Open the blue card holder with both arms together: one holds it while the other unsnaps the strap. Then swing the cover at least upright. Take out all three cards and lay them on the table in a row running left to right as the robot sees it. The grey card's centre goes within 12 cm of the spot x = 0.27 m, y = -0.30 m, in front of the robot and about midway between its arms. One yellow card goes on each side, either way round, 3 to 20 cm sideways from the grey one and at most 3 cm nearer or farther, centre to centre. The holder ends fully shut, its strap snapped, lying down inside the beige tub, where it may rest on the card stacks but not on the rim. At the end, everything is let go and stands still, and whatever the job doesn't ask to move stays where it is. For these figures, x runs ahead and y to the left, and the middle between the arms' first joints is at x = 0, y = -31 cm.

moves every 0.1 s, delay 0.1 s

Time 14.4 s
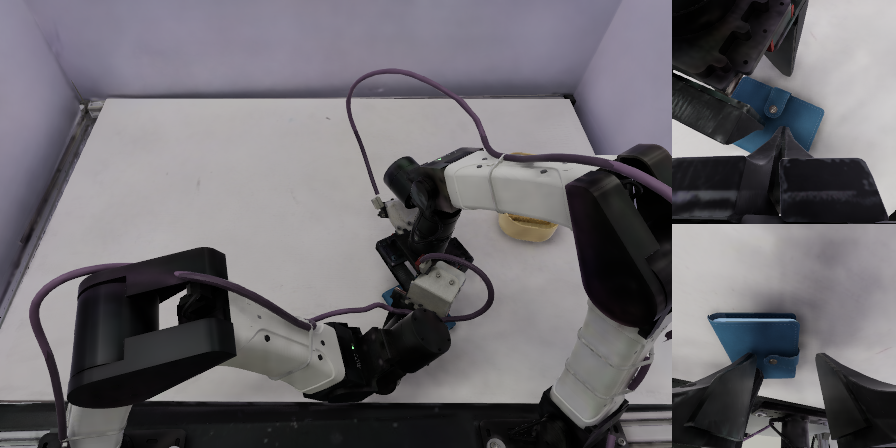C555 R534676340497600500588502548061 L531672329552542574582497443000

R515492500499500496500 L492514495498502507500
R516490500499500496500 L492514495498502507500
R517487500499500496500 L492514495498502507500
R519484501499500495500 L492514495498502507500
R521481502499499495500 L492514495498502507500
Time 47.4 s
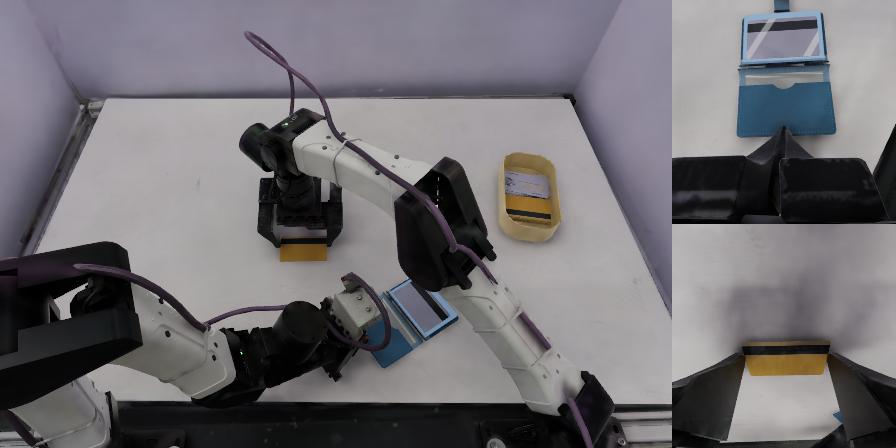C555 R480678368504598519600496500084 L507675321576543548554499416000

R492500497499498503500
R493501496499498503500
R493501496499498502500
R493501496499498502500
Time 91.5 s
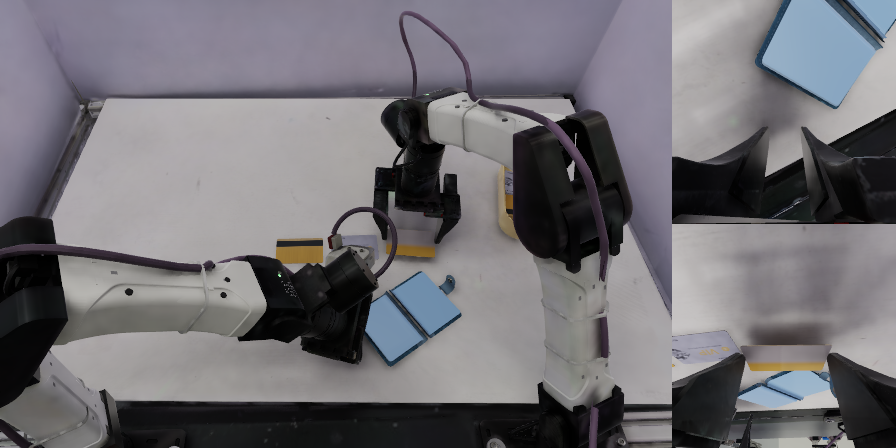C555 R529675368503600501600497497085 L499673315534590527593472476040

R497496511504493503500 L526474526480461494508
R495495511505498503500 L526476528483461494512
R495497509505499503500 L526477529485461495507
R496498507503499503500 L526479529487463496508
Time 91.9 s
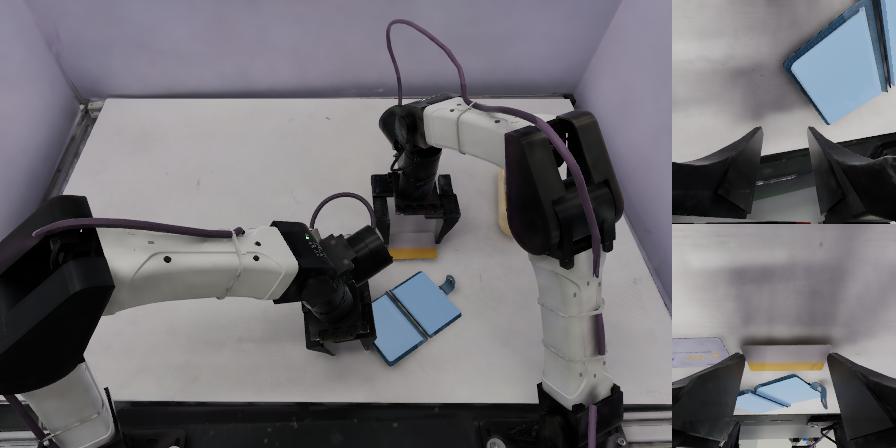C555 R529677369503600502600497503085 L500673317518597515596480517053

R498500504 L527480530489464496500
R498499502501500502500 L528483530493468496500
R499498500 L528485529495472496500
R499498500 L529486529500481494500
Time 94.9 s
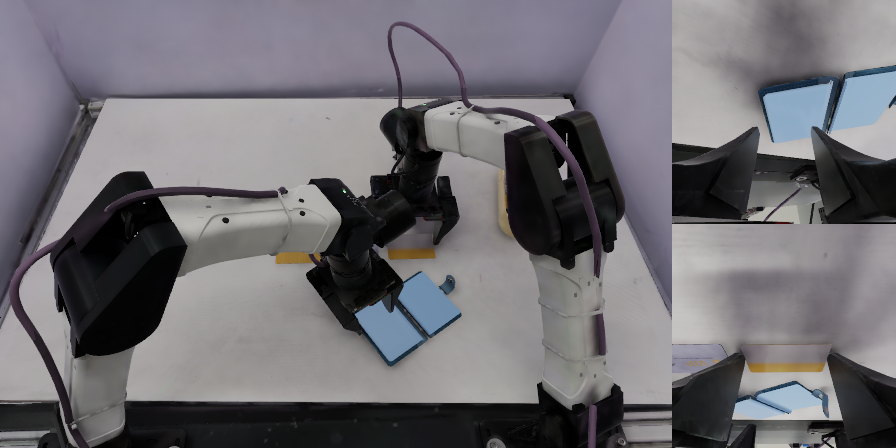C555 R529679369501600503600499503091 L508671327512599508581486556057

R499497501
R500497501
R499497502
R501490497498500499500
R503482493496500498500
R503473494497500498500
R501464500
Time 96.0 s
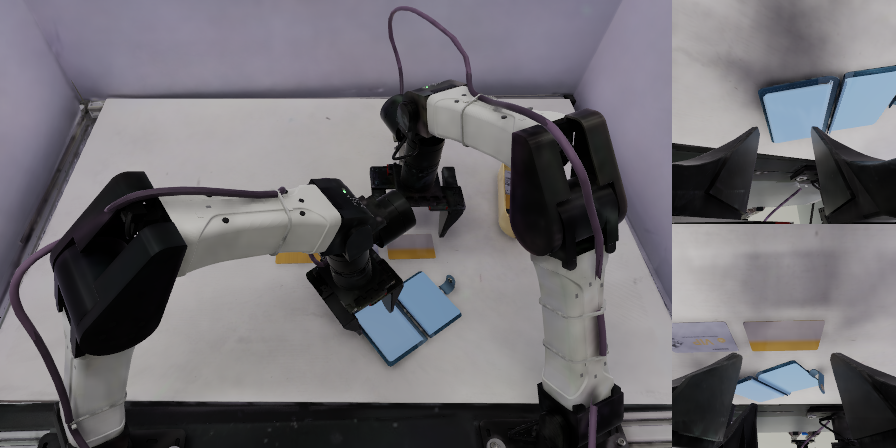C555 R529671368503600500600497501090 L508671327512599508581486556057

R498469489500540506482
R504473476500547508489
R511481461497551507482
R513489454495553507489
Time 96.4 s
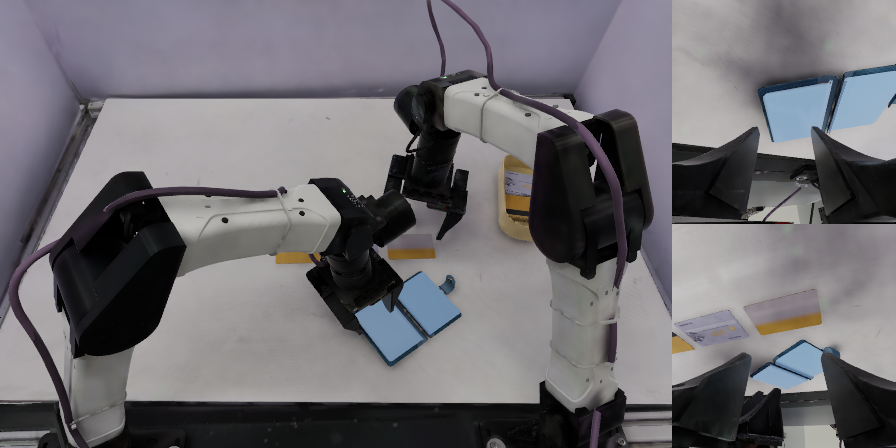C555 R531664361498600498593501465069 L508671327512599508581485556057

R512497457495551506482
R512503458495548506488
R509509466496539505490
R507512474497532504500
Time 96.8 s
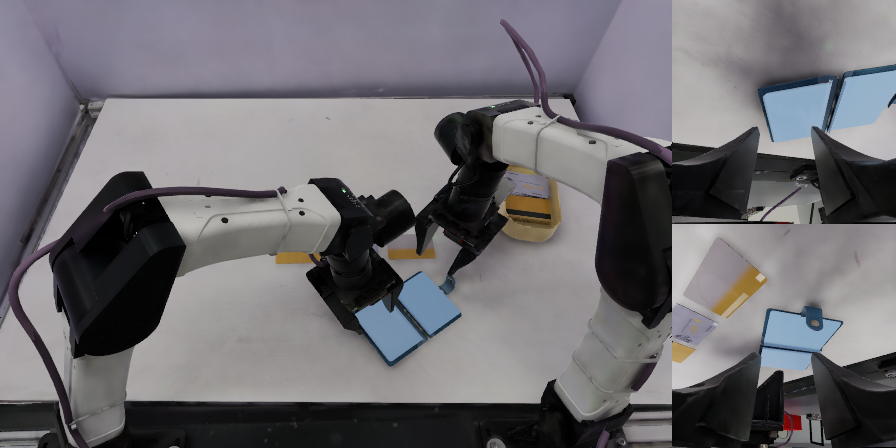C555 R537665345494600493569500428051 L508671327512599508581485556057

R502514490499519503500
R500515499501510502500
R498518505502504502500
R498522505502503502500
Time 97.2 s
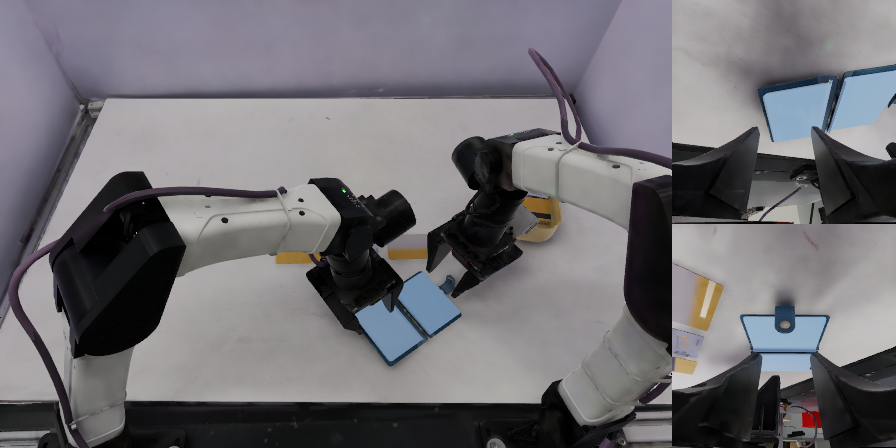C555 R538668342492599495559500419050 L508671327512599508581485556057

R499524502500502501500 L504503502501499499500
R499524500498502501500 L507507504502497498500
R499521499497502500500 L506510503501498498500
R500519498496502500500 L503513502
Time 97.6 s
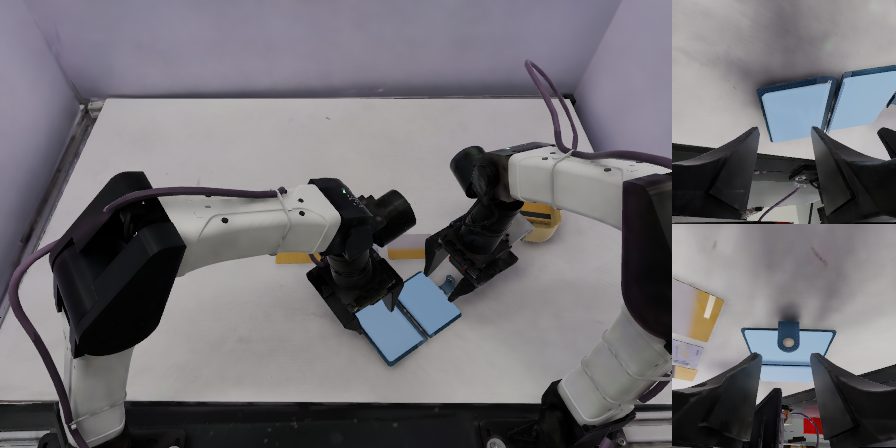C555 R538674342491600496559502419050 L509671328513599509580484557057

R500515497497502500500 L501514501
R500513497497502500500 L501514501
R501512496497502500500 L501513501
R500511496496502500500 L502513501500500501500
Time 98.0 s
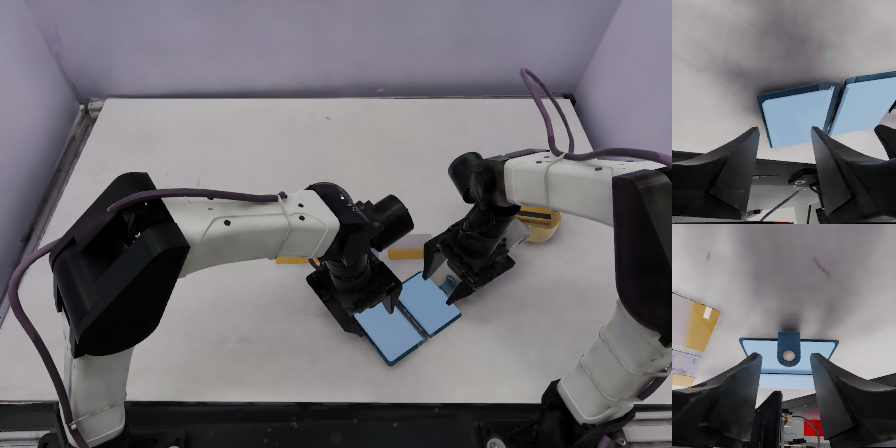C555 R538676342491600496559502419050 L509673328514599509580484557057

R500511496496502500500 L501513501
R500511496496502500500 L501514501
R501511495496502500500 L499515501
R501511494496502500500 L498516500499500503500
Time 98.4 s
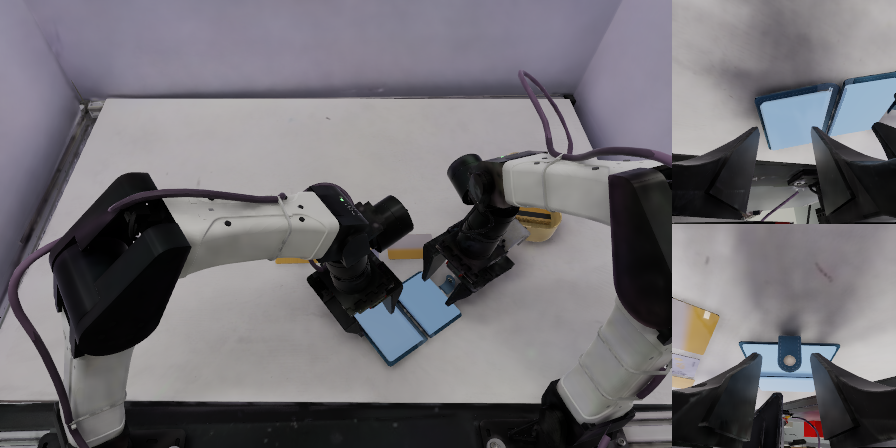C555 R538677342491600496559502419050 L509674328515598510580482557057

R501510494495502500500 L497515499498500503500
R501509494496502500500 L498514499499500503500
R501508495496502500500 L498514500499500503500
R501507495496502500500 L498514499499500503500
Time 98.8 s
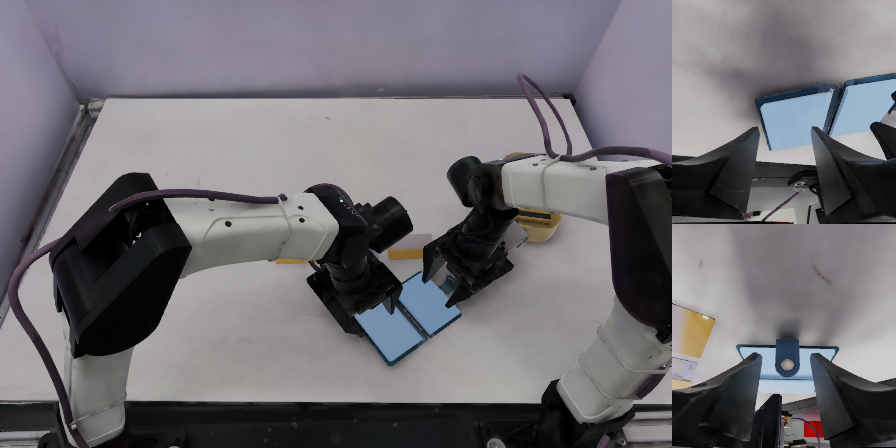C555 R538678342491600495559501419050 L509674328514598510580483557057

R500506496496502500500 L498514500499500503500
R501506496496502500500 L498513500499500503500
R500506496497502500500 L498511500
R500505496497501500500 L499506500
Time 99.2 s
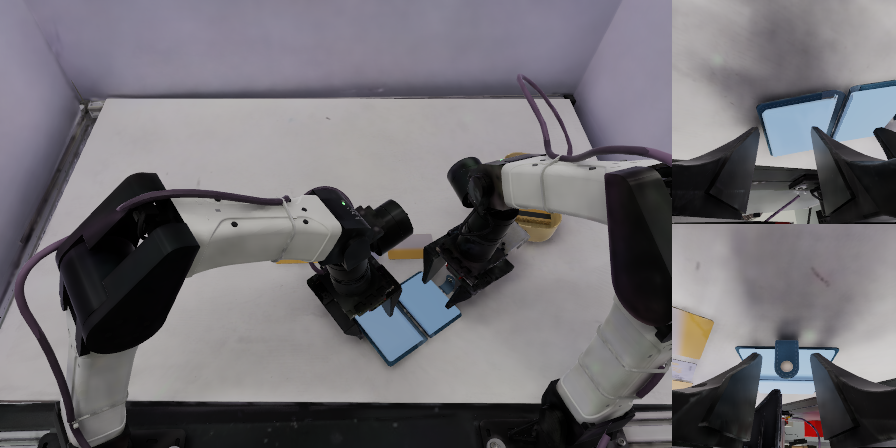C555 R538678342491599494558501418050 L508677328512599508580485558057

R500505496
R500505496
R500505496
R500505496
R500504496
R501504496
R501505496
R501505496
R500505496 L501500500
R500504496 L503499500
R500504496 L505499501
R500505496 L507499502
R501505496 L509499504
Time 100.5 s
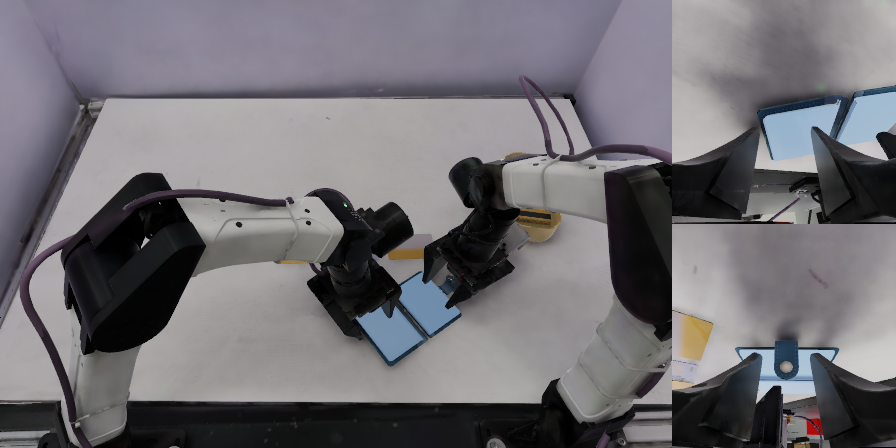C555 R538678342490599494557501418050 L509677328512599509580485558057

R500504496 L509499504
R501505496 L509499504
R500505496 L509499504
R501505496 L509499504
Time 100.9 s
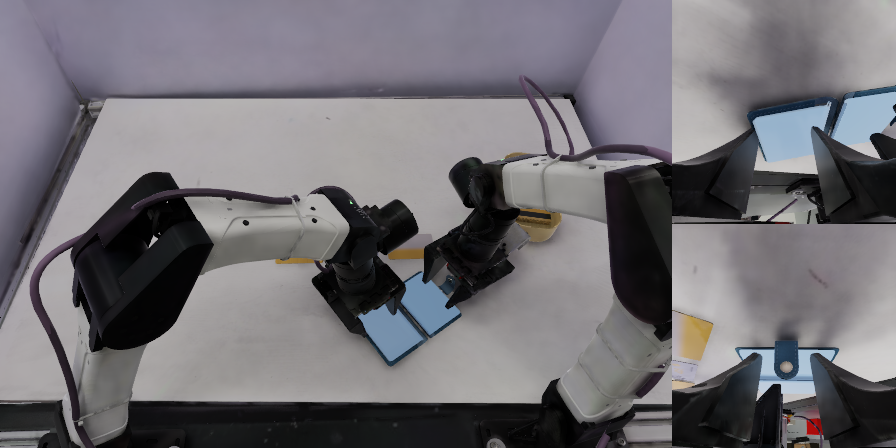C555 R538678342490599494557501418050 L510677329511599509580486558057

R500505496 L509499504
R501504496 L509499504
R500504496 L509499504
R501505496 L509500504
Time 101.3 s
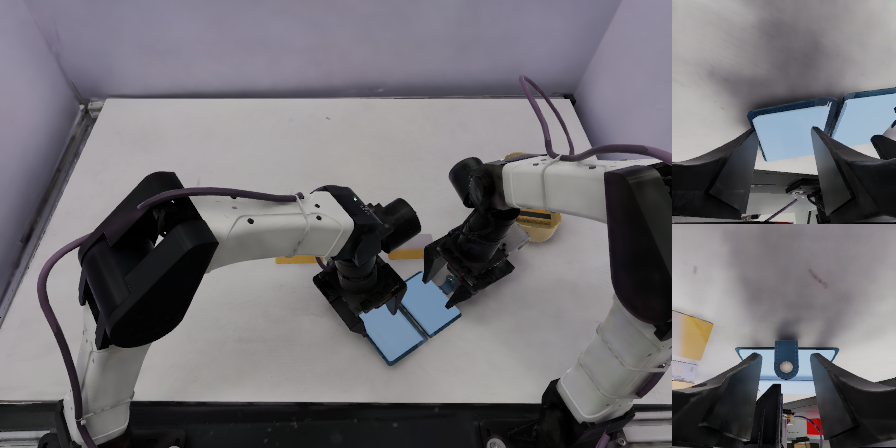C555 R538678342490599494557501418050 L510677329510599508581488558057

R500504496 L509499504
R501504496 L508500503
R500504496 L508500503501501497500
R500505496 L508500504501501497500
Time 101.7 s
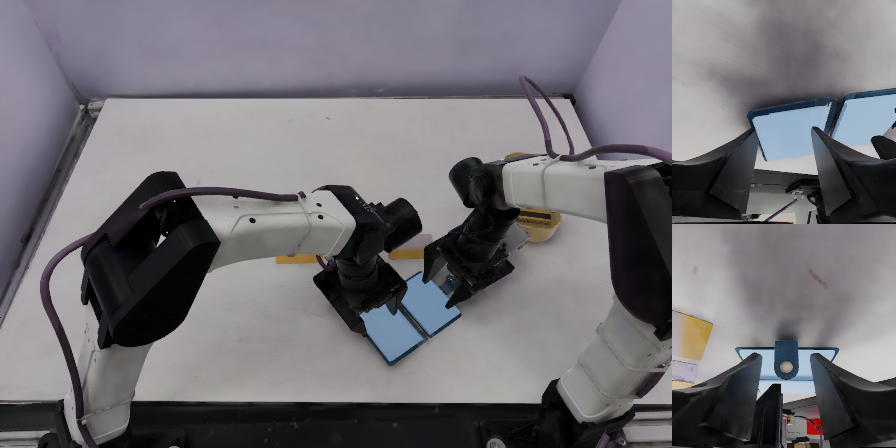C555 R538678342490599494557501418050 L510677329509599507581488558057

R500505496 L508499503501501497500
R501505496 L508499503501500497500
R501505496 L508500503501500497500
R501505496 L508500503501500497500
R500505496 L508500503501501497500
R500505496 L508500503501501496500
R500504496 L506496502501501497500
R501504496 L503493500500500499500
R501505496 L504489501
R501505496 L505485502501500498500
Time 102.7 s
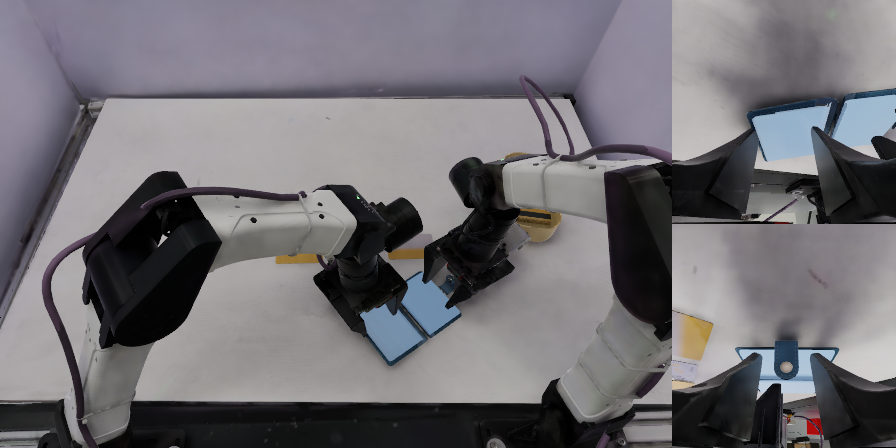C555 R538678342490599494557501418049 L510677329508599506581489558057

R501505496 L506482502
R500505496 L506479502501501497500
R500505496 L508476503501501496500
R500505496 L509475504502500496500
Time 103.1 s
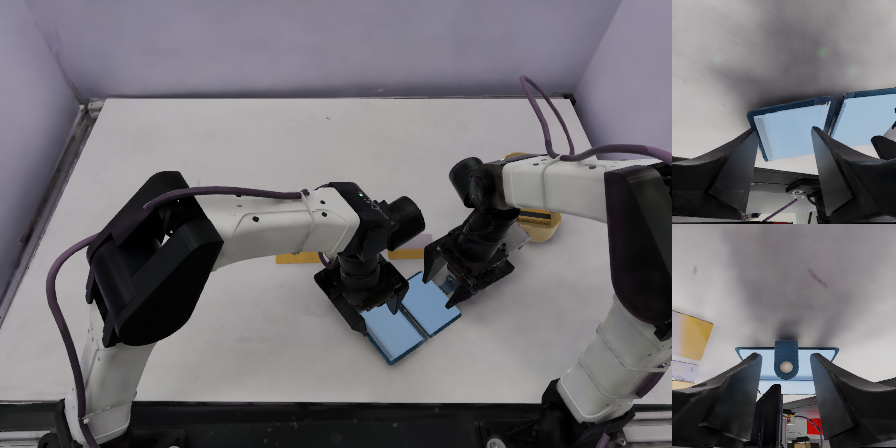C555 R538678342490599494557501418049 L510676329507600506581491558057

R501504496 L513472507504500493500
R501504496 L517470510505500490500
R501504496 L523464513508500485500
R501504496 L528457517511500481500
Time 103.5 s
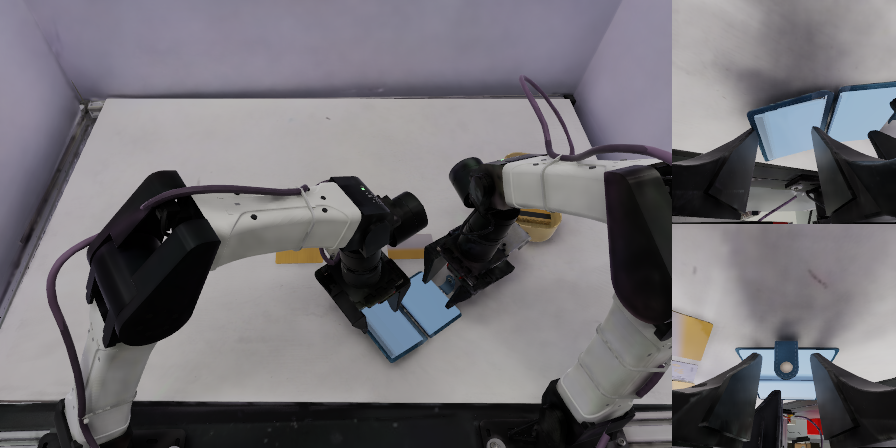C555 R538678342490599494557501418049 L511674329506600506581491558058

R501504496 L532449520515501476500
R500504496 L537442523518501470500
R500504496 L542438526521500466500
R500504496 L546437528521500464500
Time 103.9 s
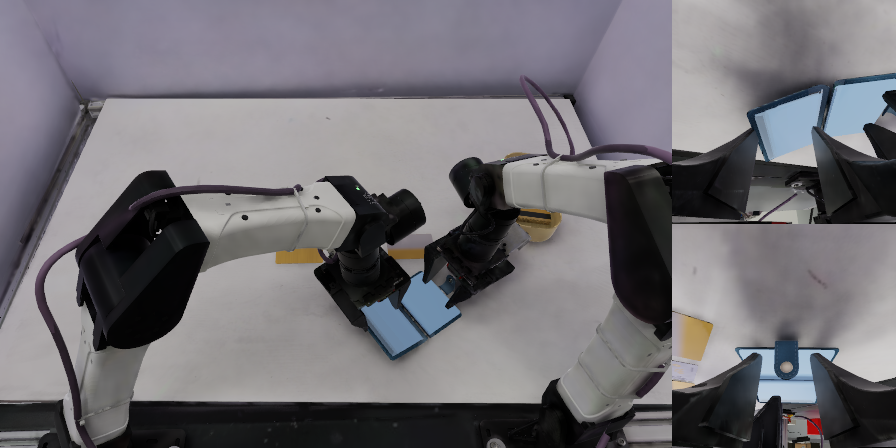C555 R538678342490599494557501418049 L511670330513599511581483556058

R501504497 L549442530521499465500
R501504496 L550448530520499467500
R501504496 L534462521514499475494
R500504496 L520473512510500483494
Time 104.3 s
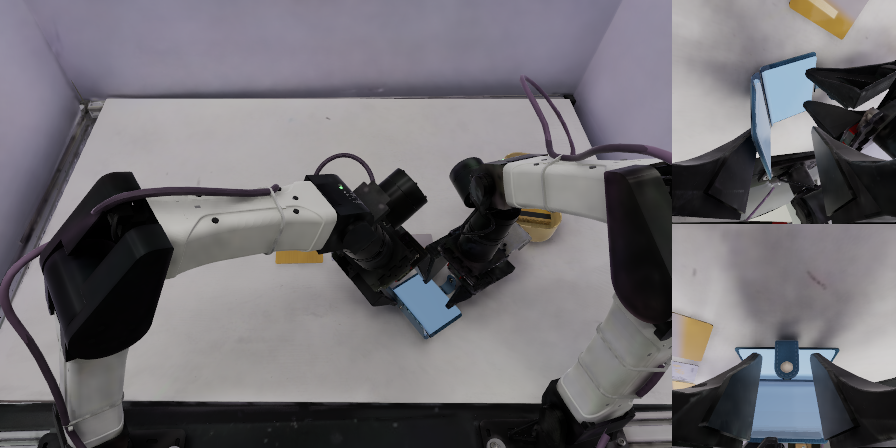C555 R538678342490599494556501417049 L524662338538588527573453551056

R501504496 L515479509507500487493
R501504496 L513481508507500488500
R501504496 L508488505504500492500
R500504496 L502497501502500496500
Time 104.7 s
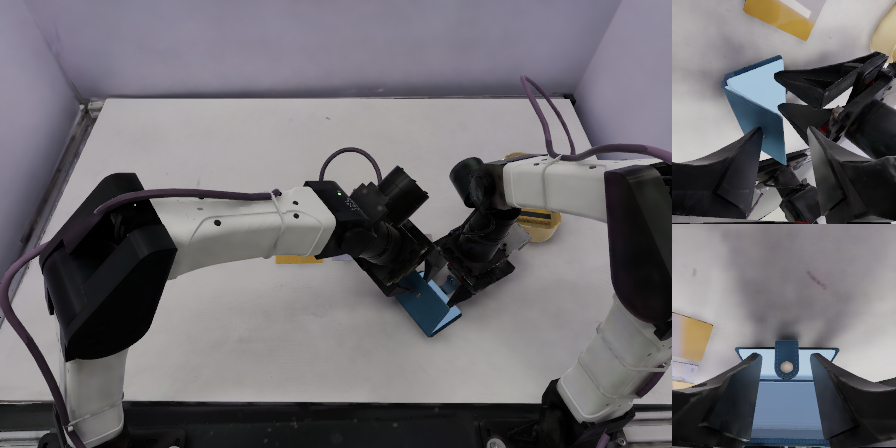C555 R538678342490599494556501417049 L529660341546583533568444547050

R500504496 L498498499
R501504496 L496499497
R501504496 L495500497
R501504497 L494500496
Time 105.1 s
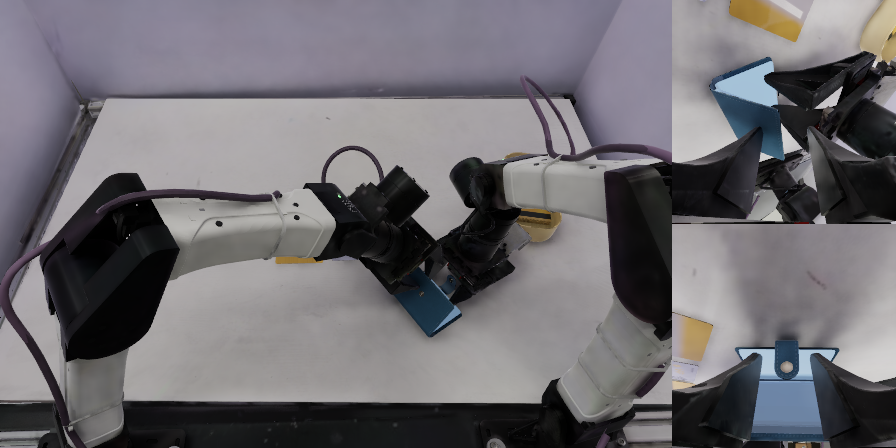C555 R538678342490599494556501417049 L530660342547581534566442547050

R500504496 L494499496
R500504496 L494499496
R500504496 L495498497
R501504496 L497495498
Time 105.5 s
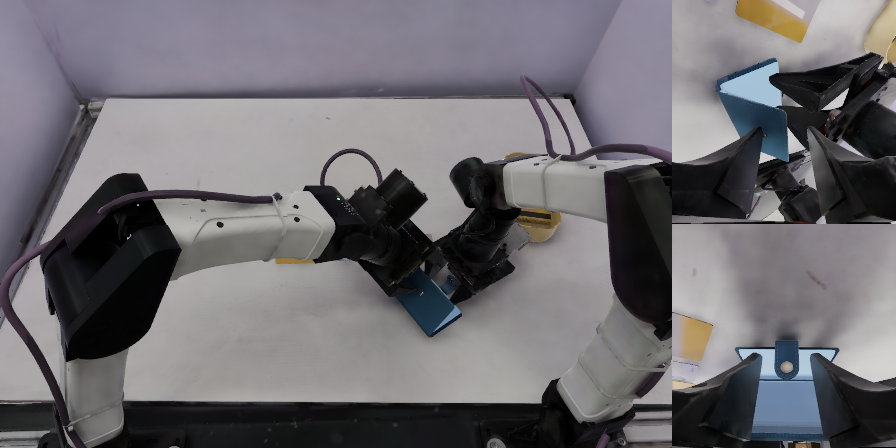C555 R538678342490599494556501417049 L528662341546582533567443547050

R501504496 L498492499
R501504496 L499492499
R500504496 L499491499
R500504496 L499491500
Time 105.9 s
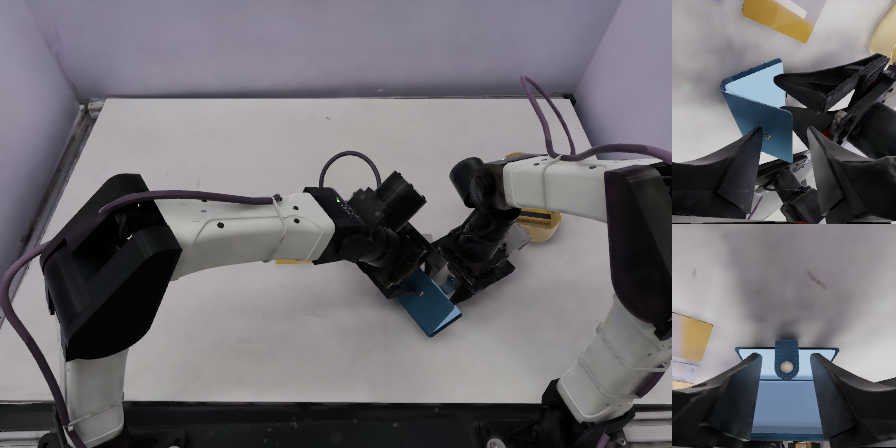C555 R538678342490599494556501417049 L528662341546582533567443548050

R500504496 L499493499
R501504496 L499496499
R501504497
R501504497 L499503499
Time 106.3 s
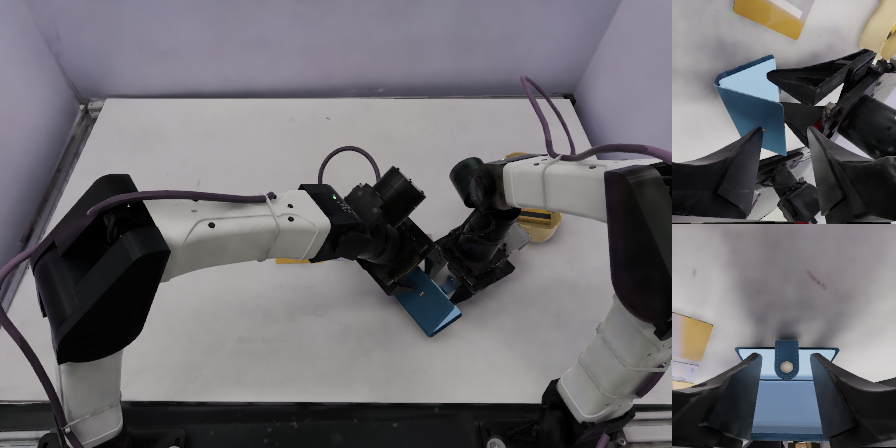C555 R538678342490599494556501417049 L528659341548581534566441547050

R500504496 L499504499
R500504496 L499503499
R500504496 L500503500
R501504496 L500503500
R501504496 L500502500
R501504496 L500502500
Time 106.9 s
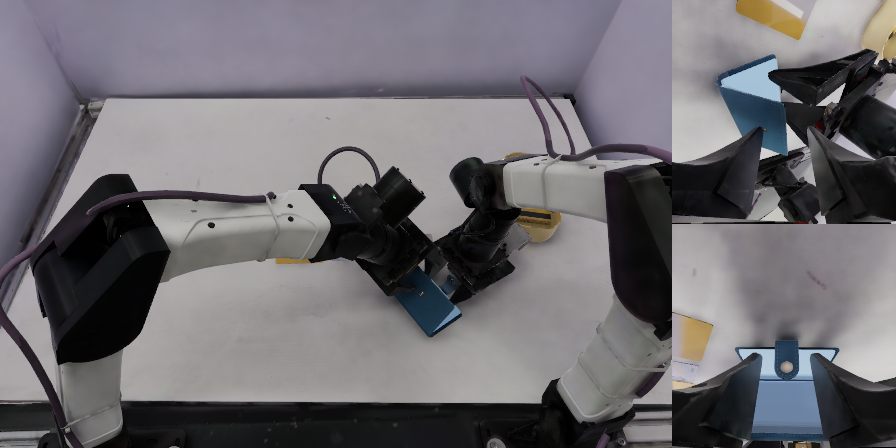C555 R538678342490599494556501417049 L528659341547582534567442547050

R500504496 L500502500
R500504496 L500502500
R504496491496499498500 L501502500
R507487486493498498500 L501502500
R512483493495498497500
R516479500497497497500
R523478519505497493500 L512495507505500492500
R528479533511497490500 L522489514511500484500
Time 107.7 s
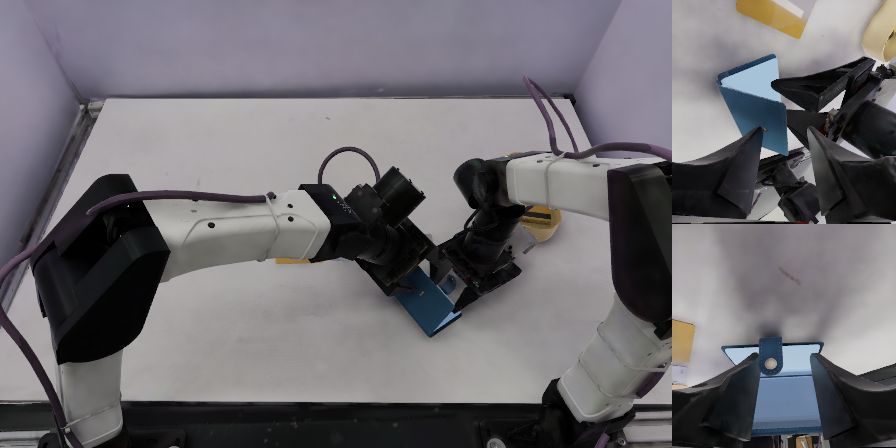C555 R542676340492599489555495417049 L528659341548581533566442547050

R525484529510497490500 L521496514511500482500
R520487521508498492500 L518501512511500483500
R513490513505498494500 L513505509509500486500
R508491509504497496500 L511508507508500487500
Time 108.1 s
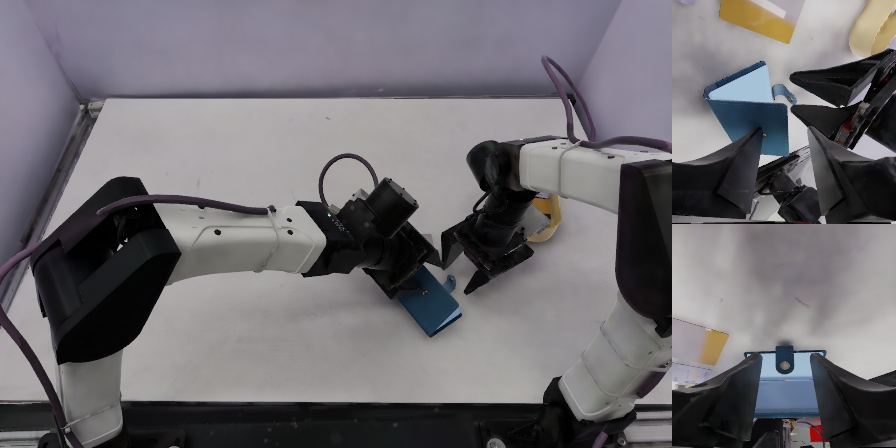C555 R547674346498600495555497416049 L531663343556573539560432542050

R505490508504497497500 L507513505506500491500
R504490508504497497500 L503518502504500494500
R504490508504497497500 L500518500503500496487
R504490508504497497500 L496517498502500497487
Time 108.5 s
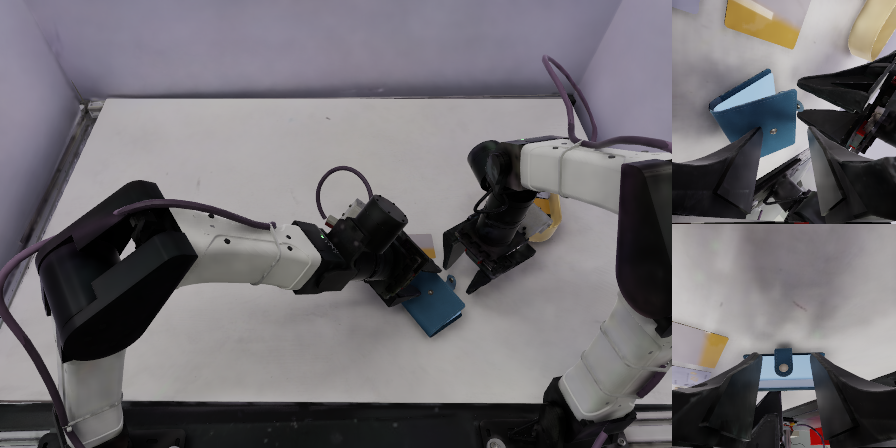C555 R547674346499600496555497417049 L530668342559569541556428540046

R503490508503498498500 L493515496502500497473
R502492505503498499500 L491514495502500497481
R501495502 L490513493502500497469
R501497499 L489511493502500497481
